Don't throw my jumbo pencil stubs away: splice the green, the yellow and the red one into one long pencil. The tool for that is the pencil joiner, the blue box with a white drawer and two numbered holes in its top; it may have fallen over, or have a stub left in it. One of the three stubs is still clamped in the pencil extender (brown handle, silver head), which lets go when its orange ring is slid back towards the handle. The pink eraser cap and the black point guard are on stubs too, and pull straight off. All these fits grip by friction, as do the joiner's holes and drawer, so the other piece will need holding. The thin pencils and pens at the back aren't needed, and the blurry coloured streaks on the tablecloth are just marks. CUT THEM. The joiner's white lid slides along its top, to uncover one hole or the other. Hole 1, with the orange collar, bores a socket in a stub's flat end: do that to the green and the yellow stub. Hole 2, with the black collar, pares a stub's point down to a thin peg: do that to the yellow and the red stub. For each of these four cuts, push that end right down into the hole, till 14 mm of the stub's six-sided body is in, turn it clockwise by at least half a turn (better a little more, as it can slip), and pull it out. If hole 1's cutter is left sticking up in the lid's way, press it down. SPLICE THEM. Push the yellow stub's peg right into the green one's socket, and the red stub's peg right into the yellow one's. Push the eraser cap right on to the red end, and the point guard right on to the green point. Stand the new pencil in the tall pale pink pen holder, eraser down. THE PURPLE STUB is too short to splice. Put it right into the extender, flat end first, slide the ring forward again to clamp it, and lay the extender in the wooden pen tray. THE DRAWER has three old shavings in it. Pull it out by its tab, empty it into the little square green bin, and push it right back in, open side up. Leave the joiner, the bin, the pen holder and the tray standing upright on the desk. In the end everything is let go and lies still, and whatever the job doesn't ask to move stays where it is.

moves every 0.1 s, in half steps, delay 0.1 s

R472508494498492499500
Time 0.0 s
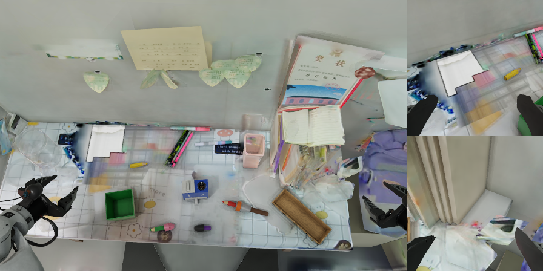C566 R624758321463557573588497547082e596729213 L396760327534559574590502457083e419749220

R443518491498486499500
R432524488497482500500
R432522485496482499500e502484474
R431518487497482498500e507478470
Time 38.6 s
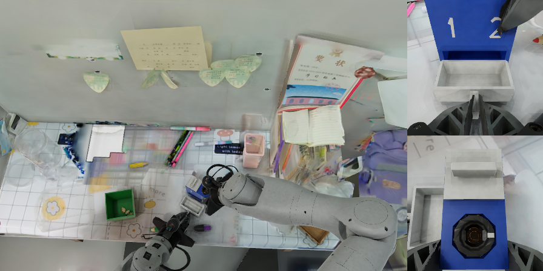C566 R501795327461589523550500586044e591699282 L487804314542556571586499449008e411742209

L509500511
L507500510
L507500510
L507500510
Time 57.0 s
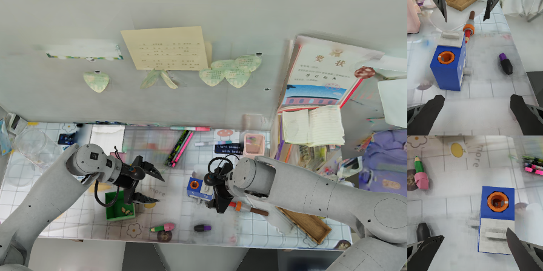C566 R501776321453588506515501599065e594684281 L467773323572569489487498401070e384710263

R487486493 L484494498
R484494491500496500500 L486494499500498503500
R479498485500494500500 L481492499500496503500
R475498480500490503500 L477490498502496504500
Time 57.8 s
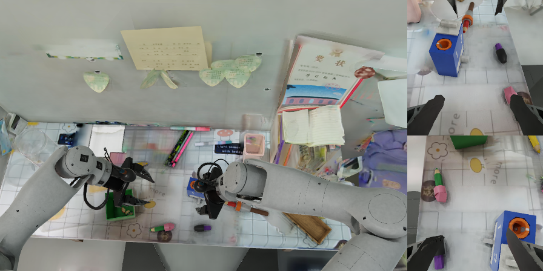C566 R493774315450587502506501600065e592684284 L460771322568572491489498401070e381706259

R482506484500492503500 L480490500502496504500
R481512486500492503500 L480492498
R480518483499492502500 L478492496499498504500
R480518483499494502500 L477492498501498506500
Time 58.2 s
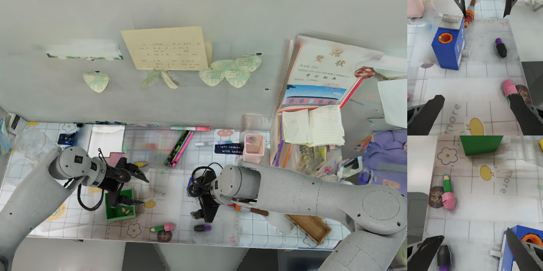C566 R488775312449586499500501600065e589685286 L456770321567574493491498400070e379703256

R481518482499494502500 L478490499
R481518482500492503500 L474490501502496504500
R482518484502492501500 L476490500502496504500
R487514488 L483492500
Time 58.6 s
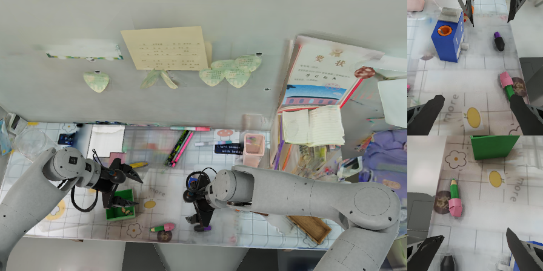C566 R484778309447585497495500600065e587687288 L451769320564576494492498400070e377700254

R488518489499496502500 L481492499500498503500
R488524489499496502500 L480492498501498506500
R488528486499494502500 L475490497501496506500
R487526488 L474490498
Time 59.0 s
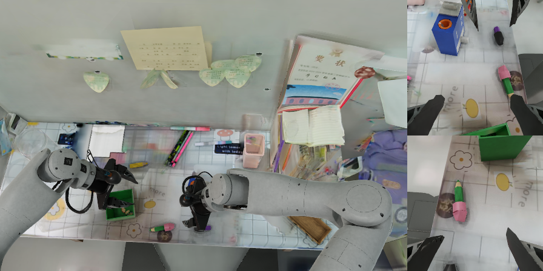C566 R481781307447584495492500600065e584689289 L448768319562578495494498400070e376698252

R488526489500496500500 L474490498502496504500
R487526488500494500500 L475490497501496506500
R489524487 L475490497
R494518491499498502500 L484492498
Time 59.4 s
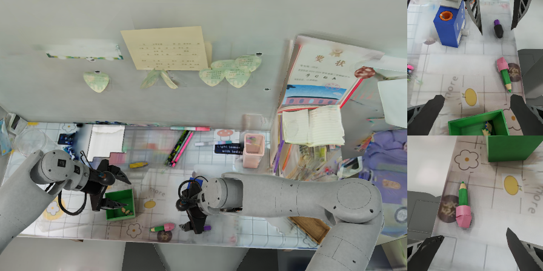C566 R479786305446584494488500599065e581692291 L443766319560580497496499400070e375695249

R495516494499496502500 L487494501500498503500
R495518494 L486494499
R493520493 L486492499502498504500
R493518493500498500500 L484492501
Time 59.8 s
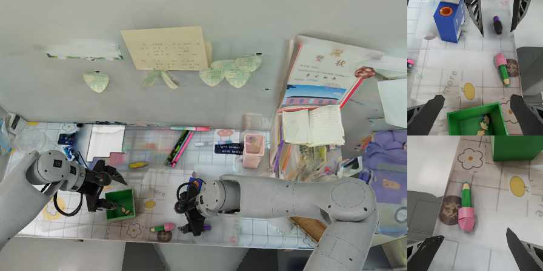C566 R477789304446584492487501599065e580694292 L440765318558581497497499400070e375693248

R495516494 L487494501
R496514495502496501500 L487494501
R496514495 L487494501500498503500
R496514495 L489494502
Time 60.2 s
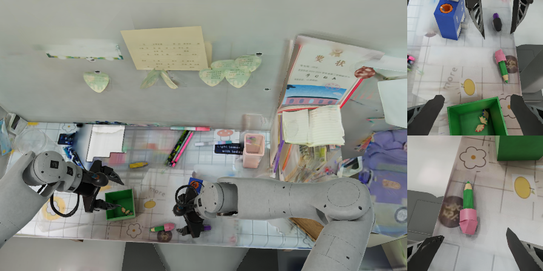C566 R476792303445583492485500599065e578695292 L438765318557582498498499400070e374692247

R496512495 L492494501
R498510496 L492496501
R498510496499498502500 L492496501502498501500
R497510498 L492494501
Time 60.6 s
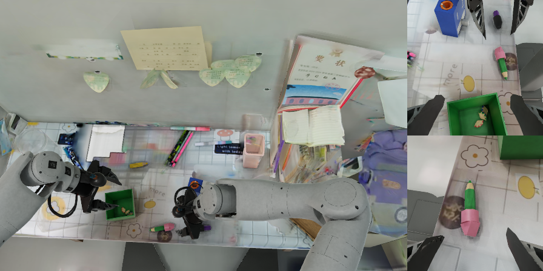C566 R475794302445583492484500599065e577697293 L437764317556583499499499400070e374691246

R498512496 L493494500
R496510495 L493496500
R496510495500498500500 L493496500502500501500
R498510496 L490496500
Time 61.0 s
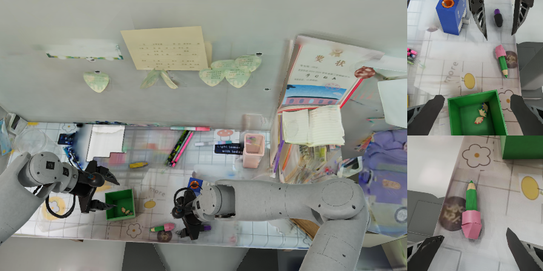C566 R474796302445583491484500599065e576698293 L435764317556583499499500400070e374690245

R498510496 L492496501
R498510496500498500500 L492496501500498503500
R498508496 L492496501
R500506497 L494496501
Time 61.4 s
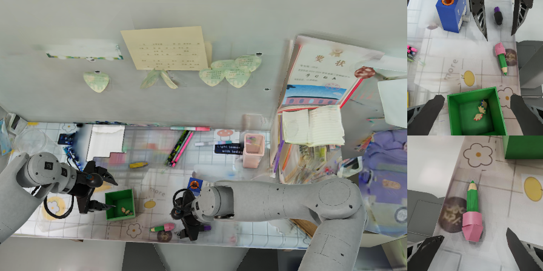C566 R474797301445583491483500599065e575699293 L434764317555584500500500400070e374689245

L498496503
L499496502
L499496502
L499498502
L498498503
L498496503
L498496503
L498498503
L498498503
L498498503
L498498503
L498498503
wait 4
R491514499500498500472
R484526495500498500472
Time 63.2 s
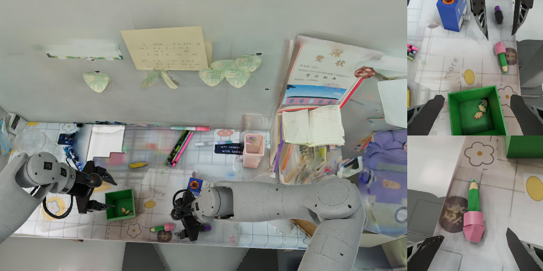C566 R473798301445583490482500598060e575699293 L434763317555584500500500400070e373689244

R485528494500500497484
R490518497
R491514499
R493514500
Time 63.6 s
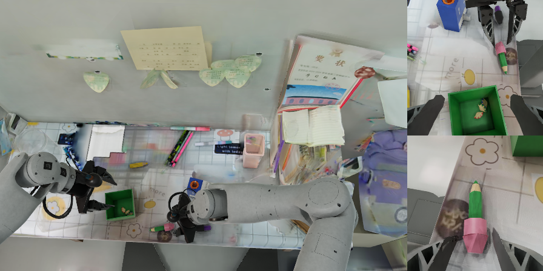C566 R471802300446583490481500598039e571702294 L434763317555584500500500400070e373689244

R493512500
R493512500
R493512500
R493512500
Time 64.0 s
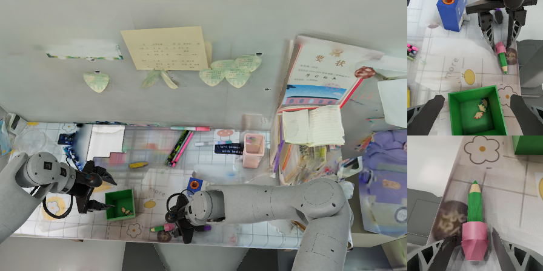C566 R469805300446584490482500598039e569704295 L434763317555584500500500400070e373689244

R494510501
R497504500
hold
hold
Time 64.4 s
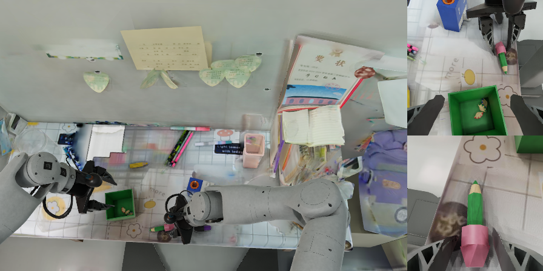C566 R468806299446584490482500598039e568705295 L434763317555584500500500400070e373689245

hold
R500500500500500500471 L511498498495498496500
R500500500500500500471 L521498495490494493500
R500500500500500500483 L529496494487494491500
R500500500500500500487 L527498493485494489500
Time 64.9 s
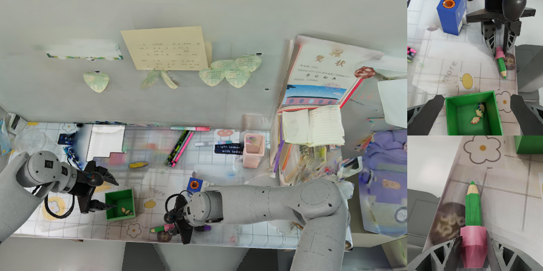C566 R468806299446583490482500598023e568705295 L436763317557582498502496400070e374690245

R500500500500500500487 L529498494487494488500
R500500500500500500487 L527498493487494491500
R500488500 L523500492487496493500
R502476501502502501490 L519502494492498494500
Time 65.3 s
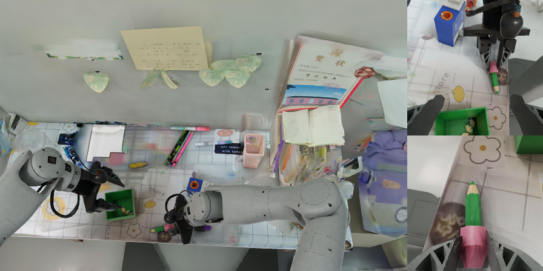C566 R468806299446583490482500598023e568705295 L441762316562578493506487401070e374692247

R502468504502504504490 L516502495494496495500
R501468506 L515500493491496496500
R503470507509508509490 L520500492489496495500
R504468508515512513490 L525500493487496491500
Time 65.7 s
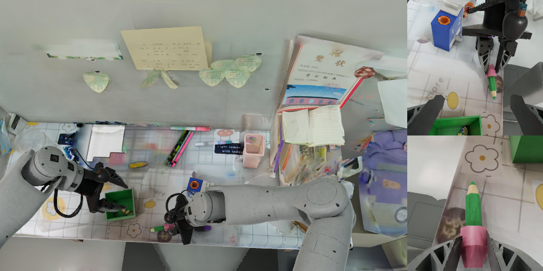C566 R468801300444582493484498599023e571703294 L444762315565576491508481402070e375694249

R507480497509508509490 L518502496492498494500
R504480498509510511490 L517502493491496496500
R507476507517516517490 L523500492487496493500
R507484500511510513490 L517502493492498494500
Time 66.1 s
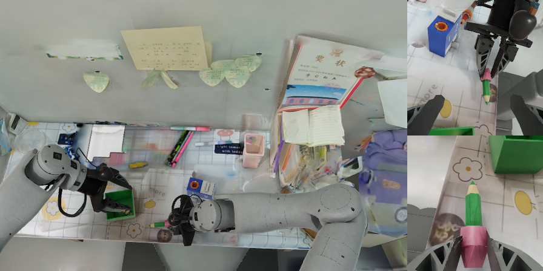C566 R469796301437577506493486599023e578703290 L447761314568572488510474404070e375695250

R506484495511510513490 L517502493489498495500
R508474506517516517490 L523500492487496493500
R509486494508512513490 L519502494491496496500
R508486496508510513490 L517502493491496496500
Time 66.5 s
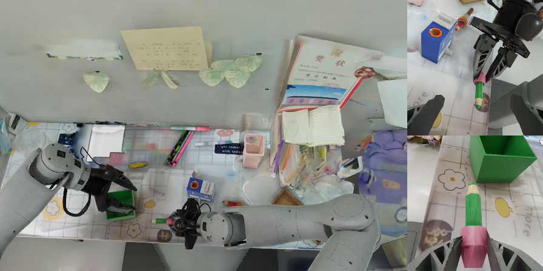C566 R470792302430569519504476597023e585706285 L450761313571569485511468406070e376698252

R509478504515514516490 L524500490486496492500
R513478499517518517490 L527502490484496491500
R510478497516516519490 L527502490486496492500
R508488496507510510490 L517502493491498496500
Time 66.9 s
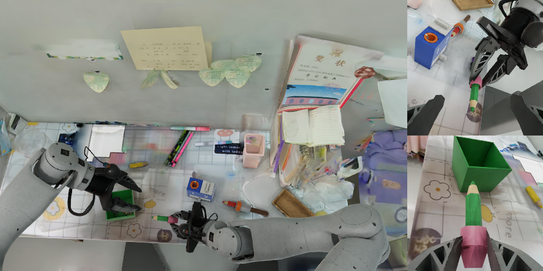C566 R472787303425557534517466593023e589708280 L454760312575564481512460409070e377699253

R508490499507510510490 L516504492491498496500
R506482505512512514490 L519504491488498496500
R508490499509510511490 L517504493491498496500
R507490500507510510490 L516502495494500495500
